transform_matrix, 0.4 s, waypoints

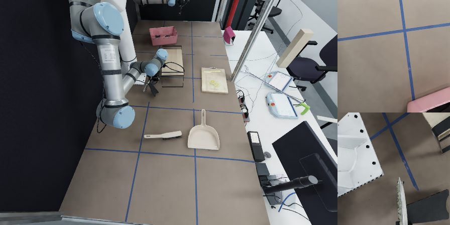R 218 -241 173, -39 17 -90, 82 -37 -43, 12. L 440 833 246, -1 5 -100, -14 -99 -5, 87. Camera 438 -1128 1014, -4 56 -83, 100 7 -1
right matrix: 0.406 0.825 -0.394 0.218 0.914 -0.370 0.169 -0.241 -0.007 -0.428 -0.904 0.173; gripper: 0.012
left matrix: 0.990 -0.139 -0.006 0.440 -0.138 -0.989 0.050 0.833 -0.013 -0.049 -0.999 0.246; gripper: 0.087

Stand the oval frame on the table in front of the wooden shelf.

right matrix: -0.009 0.904 -0.427 0.217 1.000 0.007 -0.006 -0.084 -0.002 -0.427 -0.904 0.192; gripper: 0.000
